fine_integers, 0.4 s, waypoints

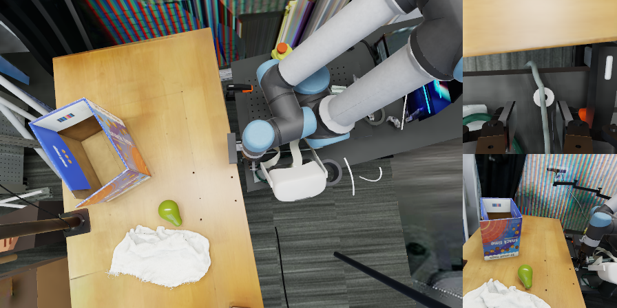R 175 188 -24, 0 1 -100, 0 -100 -1, 31. Camera 254 340 899, -1 -17 -98, -100 8 0
17525,18814,-2354,-31361,26,17,3144

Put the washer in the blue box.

17593,18548,-6134,-31356,27,36,3159
